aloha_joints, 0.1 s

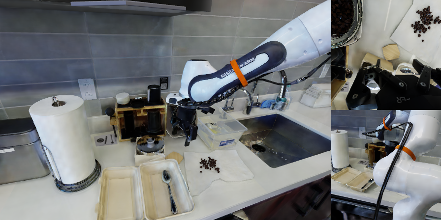R joints -22 36 33 -101 -16 134 -70, 661 106 107, 1 13 -99, -100 7 -1, 88. Camera 246 501 550, 71 -53 -46, -58 -81 3
[-0.379, 0.624, 0.569, -1.762, -0.271, 2.345, -1.227, 1.00]

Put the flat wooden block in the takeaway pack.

[-0.413, 0.683, 0.600, -1.700, -0.270, 2.297, -1.391, 1.00]
